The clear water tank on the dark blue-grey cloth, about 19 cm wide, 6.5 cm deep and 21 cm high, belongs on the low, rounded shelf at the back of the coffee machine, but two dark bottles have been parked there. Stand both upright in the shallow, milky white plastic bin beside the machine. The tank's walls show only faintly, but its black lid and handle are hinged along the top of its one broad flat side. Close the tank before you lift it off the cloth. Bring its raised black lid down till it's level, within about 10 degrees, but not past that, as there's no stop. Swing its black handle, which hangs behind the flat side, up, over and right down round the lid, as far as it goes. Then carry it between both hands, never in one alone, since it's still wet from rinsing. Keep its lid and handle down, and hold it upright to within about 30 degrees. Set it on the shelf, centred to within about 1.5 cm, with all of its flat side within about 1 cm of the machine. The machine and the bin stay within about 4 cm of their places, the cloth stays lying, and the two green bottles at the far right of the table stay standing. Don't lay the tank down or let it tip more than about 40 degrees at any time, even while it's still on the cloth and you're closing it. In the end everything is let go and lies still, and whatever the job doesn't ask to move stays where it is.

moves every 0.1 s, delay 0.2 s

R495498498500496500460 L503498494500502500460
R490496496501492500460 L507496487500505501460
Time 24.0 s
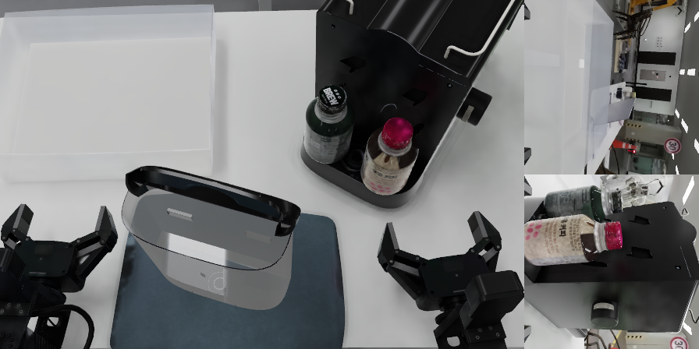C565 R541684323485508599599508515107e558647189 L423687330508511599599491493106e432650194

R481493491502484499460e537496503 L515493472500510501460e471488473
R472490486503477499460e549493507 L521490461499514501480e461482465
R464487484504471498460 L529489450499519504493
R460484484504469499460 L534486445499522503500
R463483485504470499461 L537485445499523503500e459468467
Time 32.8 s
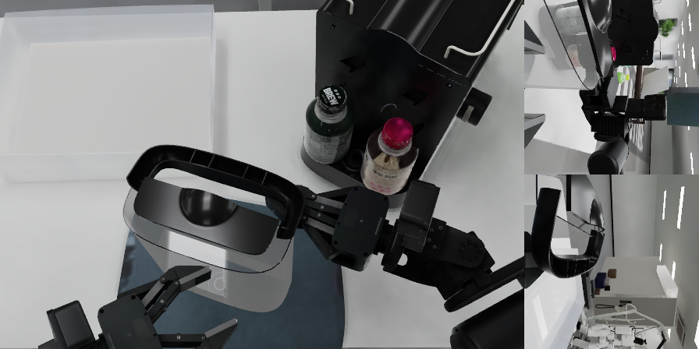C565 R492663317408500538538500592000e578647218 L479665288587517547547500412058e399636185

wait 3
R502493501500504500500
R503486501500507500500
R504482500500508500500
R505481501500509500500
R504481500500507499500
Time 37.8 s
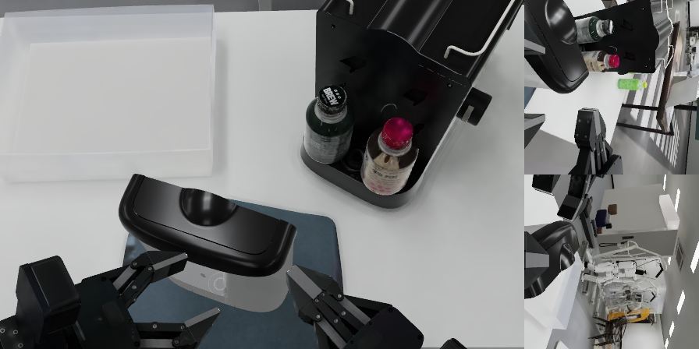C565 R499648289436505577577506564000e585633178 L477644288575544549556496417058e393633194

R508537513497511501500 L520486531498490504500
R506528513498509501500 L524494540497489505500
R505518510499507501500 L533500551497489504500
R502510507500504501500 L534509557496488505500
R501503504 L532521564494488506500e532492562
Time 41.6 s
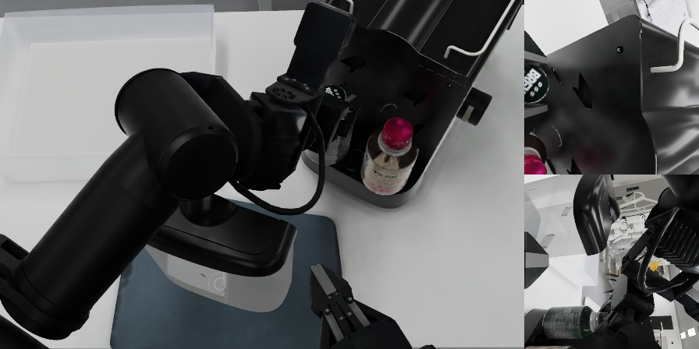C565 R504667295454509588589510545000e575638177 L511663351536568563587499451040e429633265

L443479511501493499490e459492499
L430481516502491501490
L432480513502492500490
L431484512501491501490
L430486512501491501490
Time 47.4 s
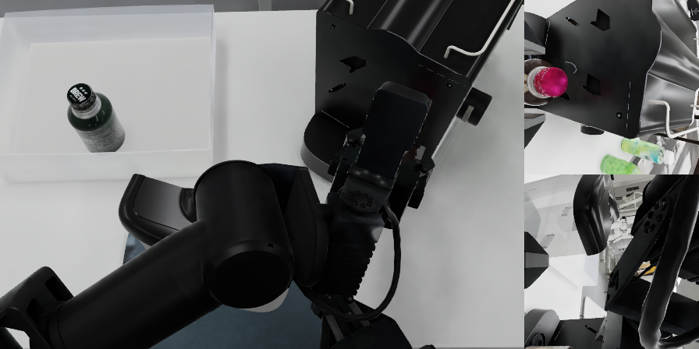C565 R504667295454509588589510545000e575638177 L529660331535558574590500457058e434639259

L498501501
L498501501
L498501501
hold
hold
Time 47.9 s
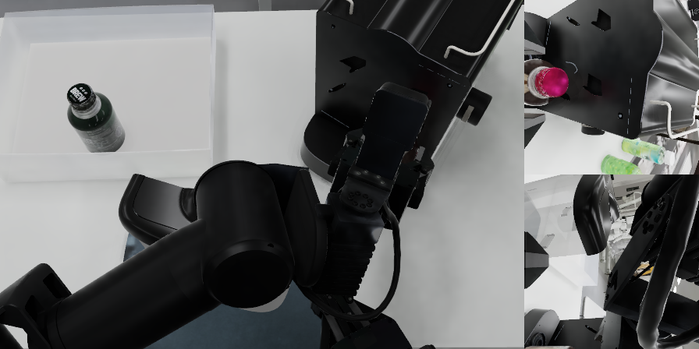C565 R504667295454509588589510545000e575638177 L528660332535557574590500457058e433639260

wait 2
L503504505497501501500
L505508511495503502500
L509510519493504503500
L510513523491504504500e514476528
L509508520495502502500e509479523
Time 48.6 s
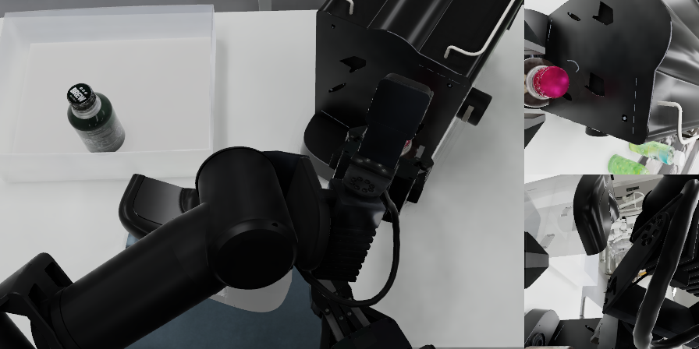C565 R504667295454509588589510545000e575638177 L530665335536564568589500454058e435636263

L505504516
L504503504
L503501500
L502499500
L502498500
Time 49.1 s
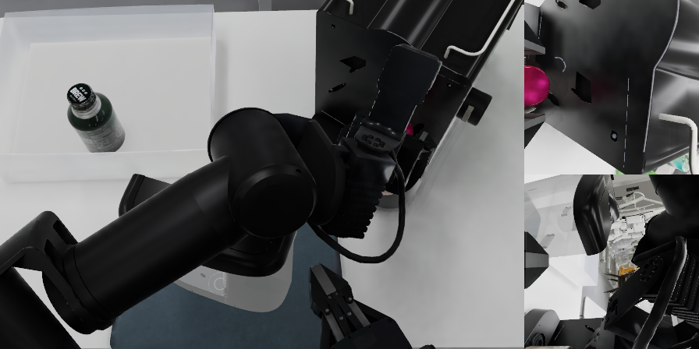C565 R504667295454509588589510545000e575638177 L532668341535568564588500452058e438630269

L502498500
L502498500
L502499500
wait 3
L500500500500500500460
L500500500500500500460
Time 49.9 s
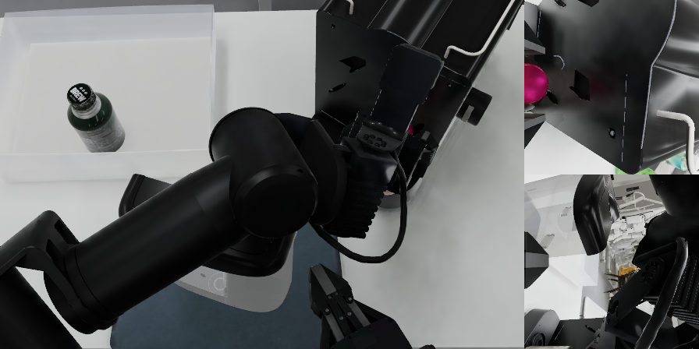C565 R504667295454509588589510545000e575638177 L532668341536568564588500452058e439630269

L500500500500500500460
L500500500500500500461
L500500500500500500461
L500500500500500500461
L498493498
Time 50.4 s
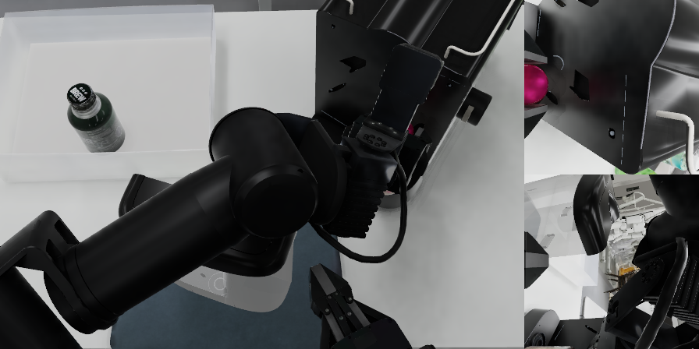C565 R504667295454509588589510545000e575638177 L532668341536568565588500452041e438630270

L497486496
L487479499
L478476502e477491508
L461480512e465488508
L450484519502498501490
L440487521501497501490
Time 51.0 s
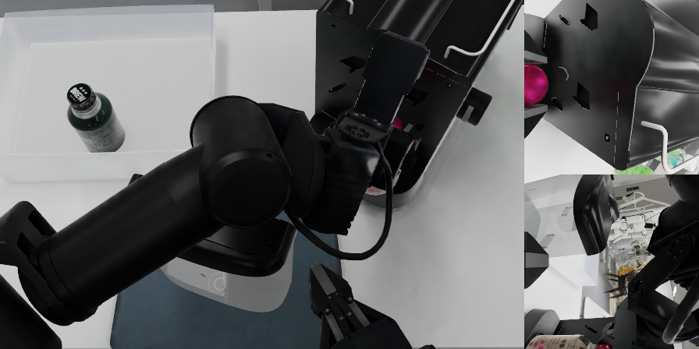C565 R504667295454509588589510545000e575638177 L524660340536568563587499451041e430628270

L439486521
L437486523
L437485522502498500490
L437485522502497500490
L437486521
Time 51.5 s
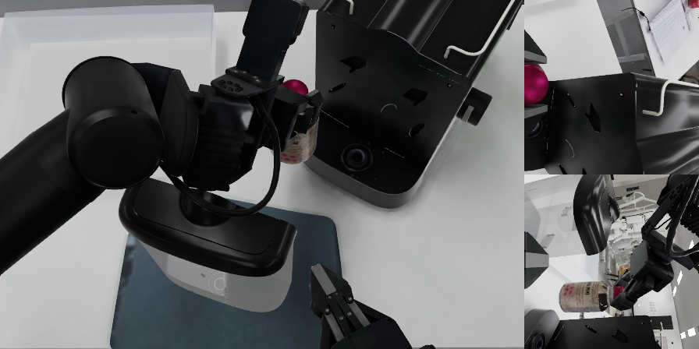C565 R504667295454509588589510545000e575638177 L494655350534568565589499454041e409622269

L439487520501497501490
L441487520501497501490e474487490
L452489517501497500490e481491491
L459492514501497500490
L471497509500498500490
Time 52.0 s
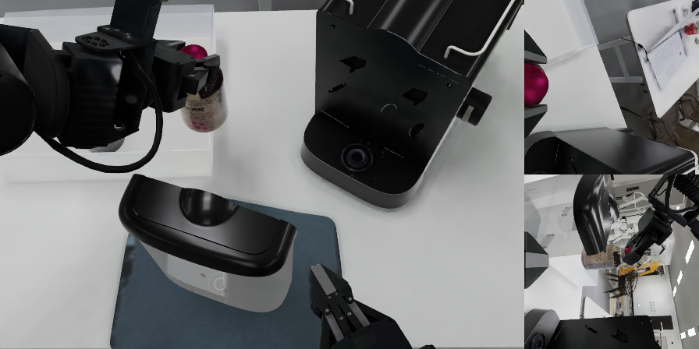C565 R504667295454509588589510545000e575638177 L465650360532568566590500457041e394615265

L477497508500497501490
L480505507
L479515508501498500490
L482534505
L491548501
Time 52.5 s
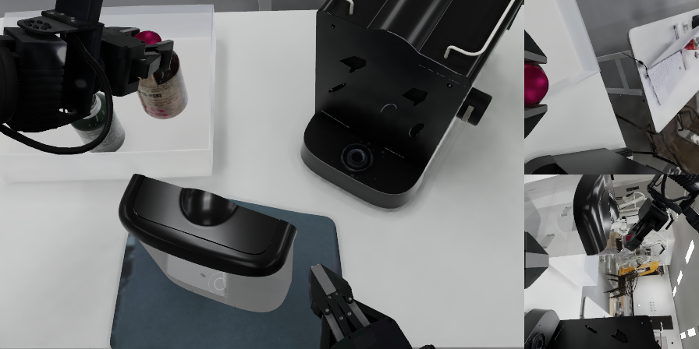C565 R504667295454509588589510545000e575638177 L454652364530567568592500460041e390614262

L496552497
L500548497
L501536498
L501527498e508514495
L500517499e506511496
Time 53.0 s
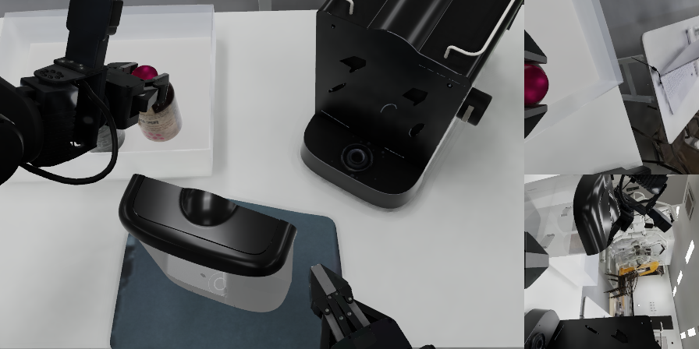C565 R504667295454509588589510545000e575638177 L451675364529568568592500460041e391619258

L501512499
L500504501
hold
hold
hold
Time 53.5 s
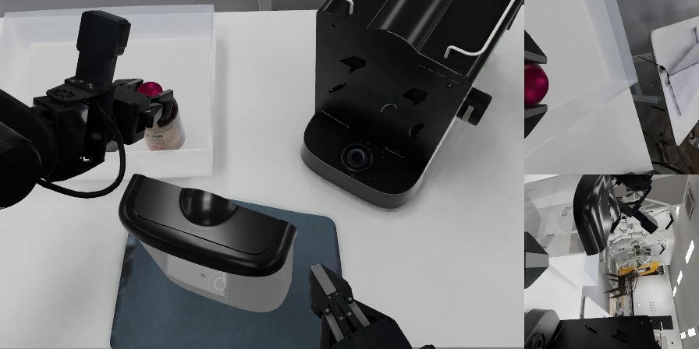C565 R504667295454509588589510545000e575638177 L451680364529568568592500460041e393622257

L501499500500499500517
L501499500500499500517
L501499500500500500514
hold
hold
hold
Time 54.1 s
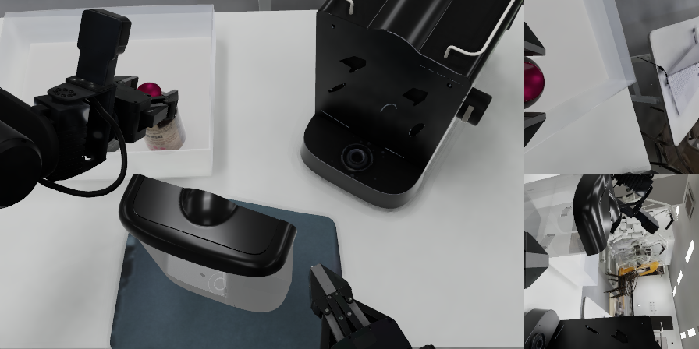C565 R504667295454509588589510545000e575638177 L451679364529568568592500461056e393622257

hold
L499495497
L498489494
L493478489502501498500
L490472484503503497500
L488479485507507494500
L491488488510510491500
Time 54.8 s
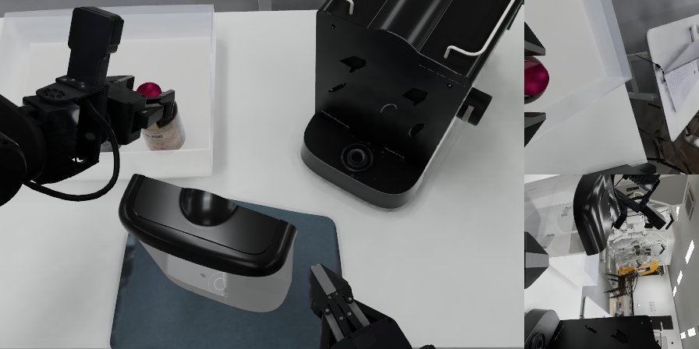C565 R504667295454509588589510545000e575638177 L450672360532566568591499459056e388620253

L487500479511512489500
L488502473513515487500
L485507456512515487500
L484508444512515487500
L485510441510512489500
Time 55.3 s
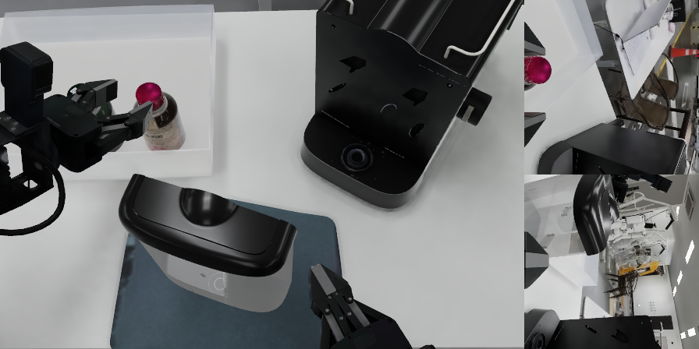C565 R504667295454509588589510545000e575638177 L447665349563537569576492435056e377617238

L486510443508510491500
L490507452506509493500
L491507462504506495500e499503479
L494504474503504496500e501505485
L495503483502502497500
